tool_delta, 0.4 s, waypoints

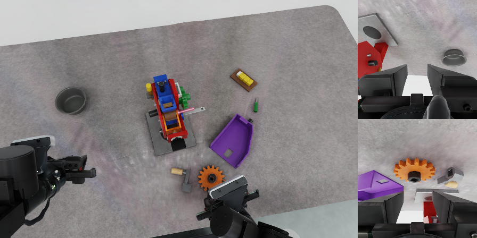R 107 681 77, -24 72 66, -94 0 -34, 44. L -238 540 125, 13 80 58, -99 14 3, 30. Camera 748, 0 92 39, 100 0 0

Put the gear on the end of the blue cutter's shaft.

R509495503500499500501 L500500500500500500501
